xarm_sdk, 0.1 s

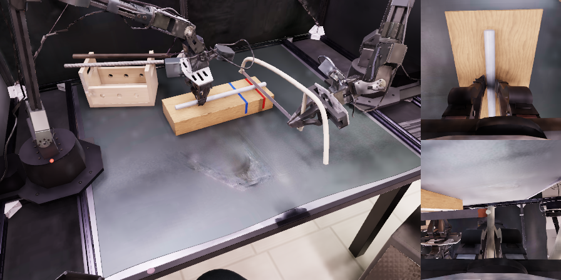R -134 -99 96, 10 94 -33, -99 13 8, 1. L 89 66 63, 0 -13 -99, 100 2 0, 13. Camera -619 305 596, 68 -26 -68, -36 -93 -1
right.set_servo_cartesian([-133.6, -99.4, 96.1, 166.1, 70.2, -110.9])
right.set_gripper_position(20)
left.set_servo_cartesian([89.0, 66.1, 62.7, 180.0, 7.6, 90.9])
left.set_gripper_position(210)

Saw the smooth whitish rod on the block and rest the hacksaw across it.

right.set_servo_cartesian([-140.5, -105.0, 88.5, 169.1, 69.2, -107.8])
right.set_gripper_position(0)
left.set_servo_cartesian([92.8, 62.7, 61.7, 180.1, 8.4, 91.5])
left.set_gripper_position(0)
